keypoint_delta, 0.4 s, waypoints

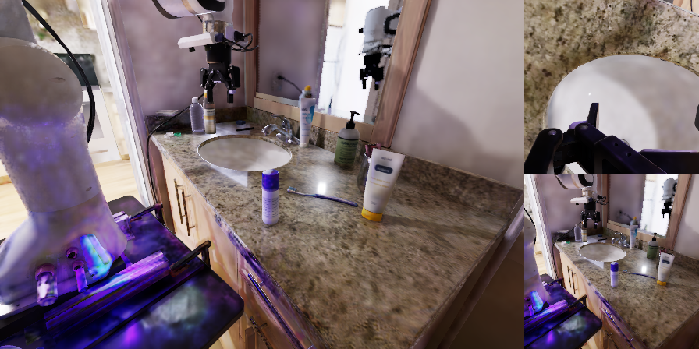R -133 126 756, -2 99 -16, -81 8 58, 88. Camera 325, 1 45 89, 100 -2 0

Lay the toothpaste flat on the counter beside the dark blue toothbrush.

R655473406508499499499502502
